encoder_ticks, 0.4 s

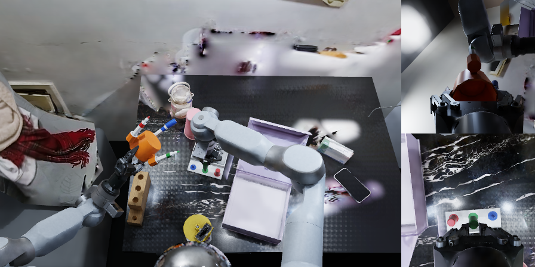R joints 17 80 -77 64 -5 18 -71, 542 -25 78, 0 -1 -100, 31 95 -1, 19. L joints 41 -25 44 -91 37 -7 -70, 487 181 309, 59 -63 50, 35 -36 -86, 84. Camera -31 -5 1344, 49 0 -87, 3 -100 1
2240,2959,1175,2778,1989,2253,1239,19,2515,1766,2545,1017,2474,1965,1250,84

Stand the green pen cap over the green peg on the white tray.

2222,2981,1167,2724,1988,2288,1249,0,2515,1766,2545,1017,2474,1965,1250,43
